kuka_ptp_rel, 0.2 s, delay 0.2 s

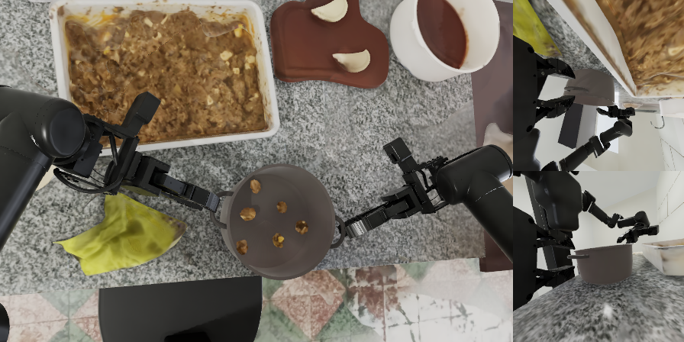R joints -46 -56 73 -71 -55 65 94, 253 -236 99, -42 89 -17, -4 -21 -98, 42. L joints -45 38 -51 -73 86 84 -35, 315 63 102, -36 -86 -38, -8 -37 92, 42. Camera 302 204 852, 9 -31 -95, -3 -95 31

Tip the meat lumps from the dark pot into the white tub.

R: PTP_REL {A1 -0.55, A2 -0.10, A3 1.13, A4 -0.35, A5 -1.17, A6 -0.45, A7 -0.91}
R: GRIP(21.0)
L: PTP_REL {A1 0.22, A2 0.02, A3 -0.56, A4 -0.25, A5 0.87, A6 -0.92, A7 0.44}
L: GRIP(21.0)
